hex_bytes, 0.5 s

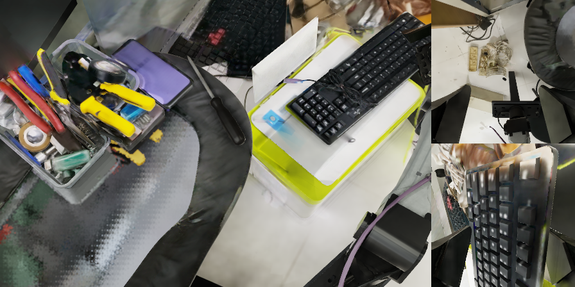R 482 1055 719, 1 57 82, 45 73 -51, 86. L -459 513 -72, -30 89 35, 76 0 65, 87. Camera 1215, 0 92 40, 100 0 0

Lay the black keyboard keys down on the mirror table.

8197887D2800800800000800800800800800800000
